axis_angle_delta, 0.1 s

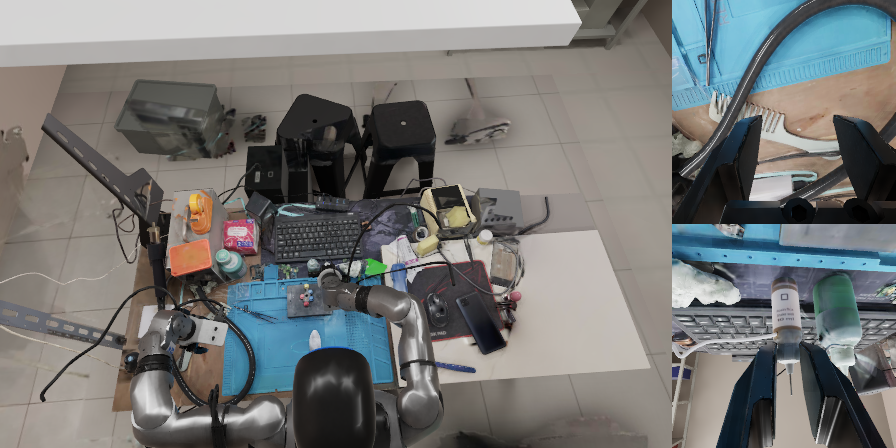R 378 11 68, 64 5 -76, -7 100 1, 14. L 198 314 122, -4 -16 -99, -98 21 1, 47. Camera 34 -2 1045, 44 -2 -90, -7 -100 -2

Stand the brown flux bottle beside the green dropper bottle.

right position: 0.8 -0.4 -0.4; rotation: -0.43 -0.85 0.29 1.5; gripper: 0.0
left position: 0.0 0.0 0.0; gripper: 4.7
